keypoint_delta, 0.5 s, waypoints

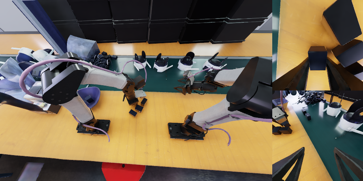R 280 479 359, -71 51 48, 56 0 83, 72. L -38 569 273, 8 100 3, 36 0 -93, 40. Camera 594, -2 84 55, 100 3 0

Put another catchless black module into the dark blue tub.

R500500500496498495501499503 L500441501493500507501500488
